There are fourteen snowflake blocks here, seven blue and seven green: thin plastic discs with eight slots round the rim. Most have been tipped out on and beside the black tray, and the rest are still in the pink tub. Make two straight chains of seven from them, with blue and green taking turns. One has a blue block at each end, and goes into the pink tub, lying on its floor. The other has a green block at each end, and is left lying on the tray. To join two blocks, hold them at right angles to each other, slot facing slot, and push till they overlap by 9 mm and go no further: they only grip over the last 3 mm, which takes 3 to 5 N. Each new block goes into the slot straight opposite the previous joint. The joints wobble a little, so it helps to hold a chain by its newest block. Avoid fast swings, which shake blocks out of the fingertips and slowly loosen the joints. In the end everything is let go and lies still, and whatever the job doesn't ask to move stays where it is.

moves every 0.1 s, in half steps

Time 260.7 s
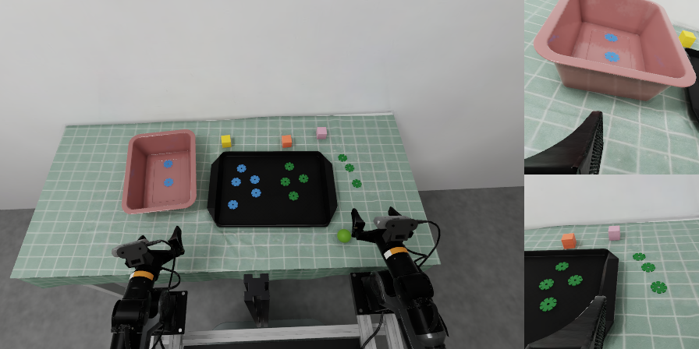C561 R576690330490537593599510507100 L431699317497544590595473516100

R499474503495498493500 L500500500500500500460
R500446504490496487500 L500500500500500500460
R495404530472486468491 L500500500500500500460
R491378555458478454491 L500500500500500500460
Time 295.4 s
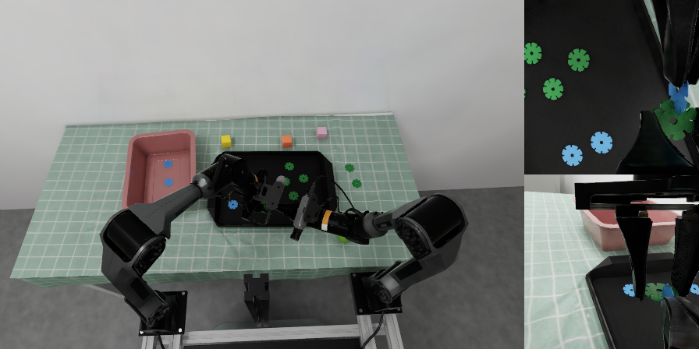C561 R510697335413530538536485592001 L504701338533594504468515407032

L512496493
L512496493
L512496493
L513496495
L510496494
L510496494
L510496494
L505498496
L501498497
L501498497499502496517
L503498497499502496517
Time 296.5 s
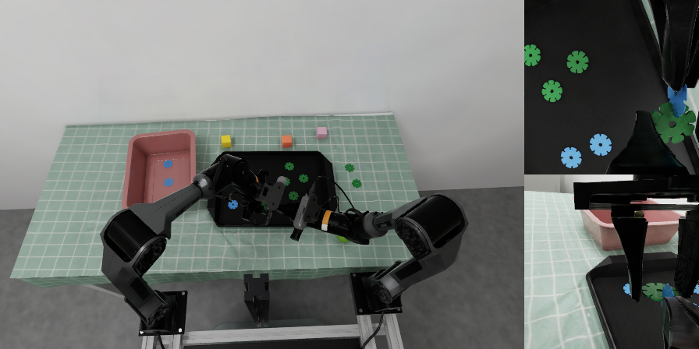C561 R510697335413530538536485592001 L505701337534594503468515406042

L499498498499502498510
L491500506
L488500509
L488500509
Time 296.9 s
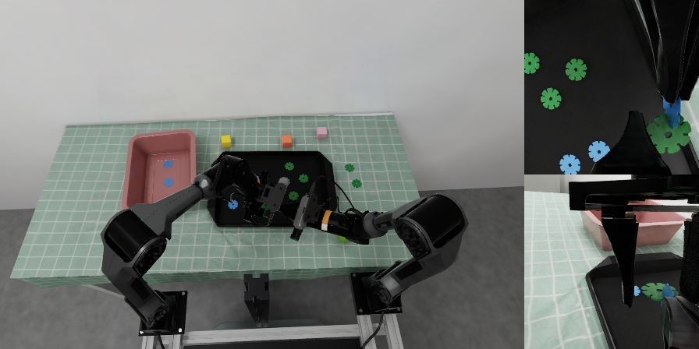C561 R510697335413530538536485592001 L506701337535594502467515407047

L463494516
L440488523
R500500500519494493500 L436496534497488503500
R502500499537488484500 L443510535493476503500
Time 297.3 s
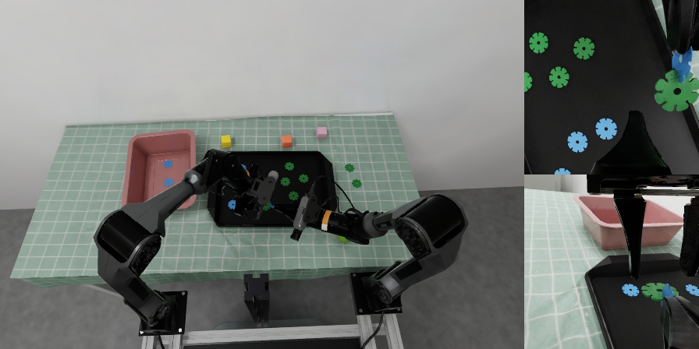C561 R510697335413530539534480592001 L498699342535594505469516406047

R501500497562480471500 L452524558487450505500
R503500497579476465500 L456534580482428509500
R505500496587472459500 L459542598481412512500
R507502495591470458500 L459542604482408514500
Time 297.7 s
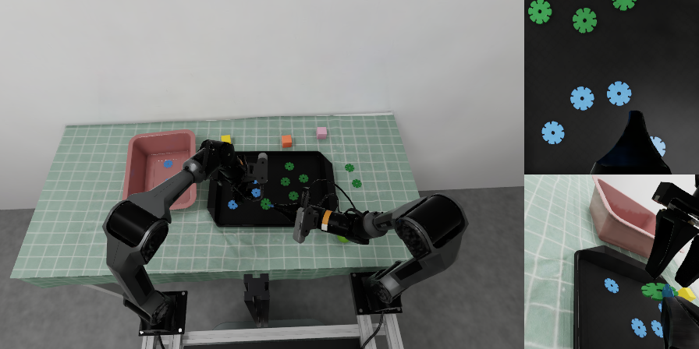C561 R510697335413529539514438577001 L492704354528596508506506400047

R508502493591470458500 L460544606484408513500
R510504494593470457500 L462546605484408513500
R510504492590470456500 L463548603482408514500
R510504492590470456500 L462552601481406512500
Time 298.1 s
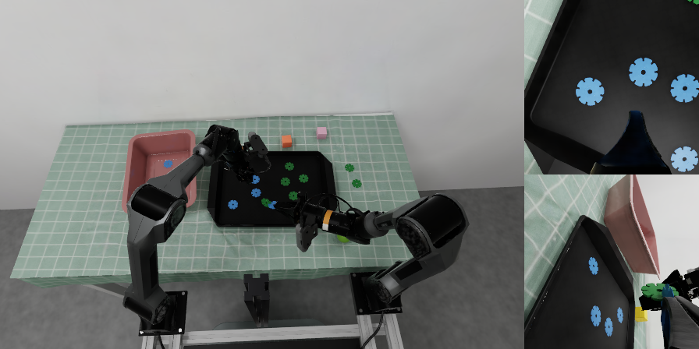C561 R511696335412528539485407534001 L488711373517598511554500416047

R509504490578474463500 L464554589481414512500
R510506492567478467500 L466554578483422511500
R510508492539488478500 L474550553488450509500
R508506493519494488500 L480548536494474507500
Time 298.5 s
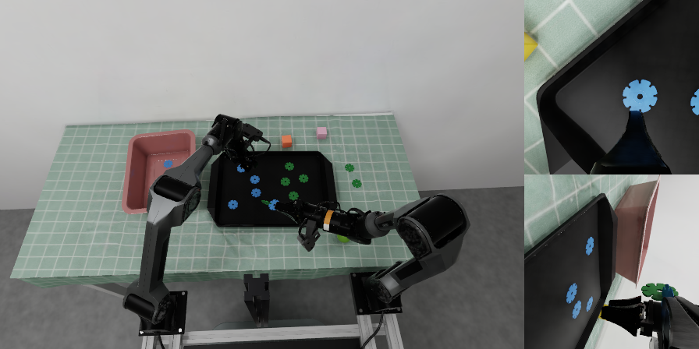C561 R511697335412528539469405498001 L484720384509599507581497442047

R506506493504498494500 L486530518500492504500
R506506493 L489514511
R506506493 L492504507
R506508493 L493502509
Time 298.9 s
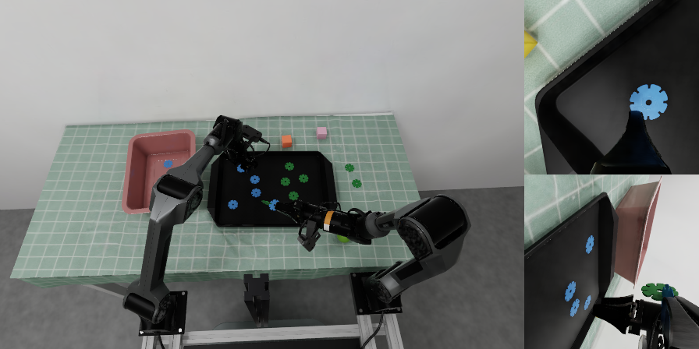C561 R512697335412528539468405496001 L484723385508600506582497443047

R506508493 L492502507
R505504496 L492502507
L494502507
L494502502
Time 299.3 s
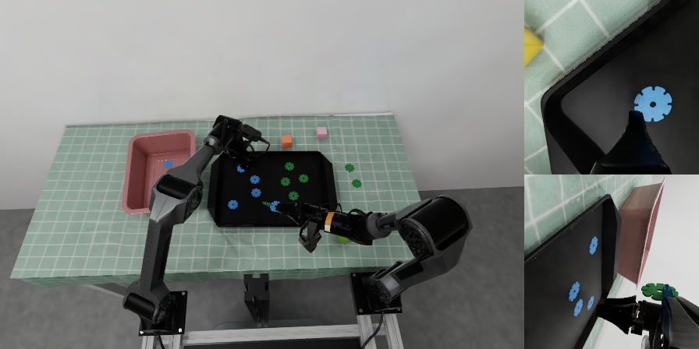C561 R512697334412529538467406497001 L483723386507599507582498443047

L496502501
hold
hold
hold
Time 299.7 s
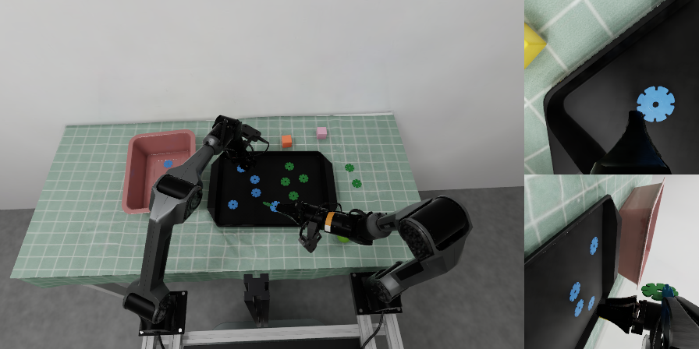C561 R512697334412529538467406497001 L483723386507599508582498443047

hold
L498508501496500501500
L497516503
L497524503494500502500
L497526503493500503500
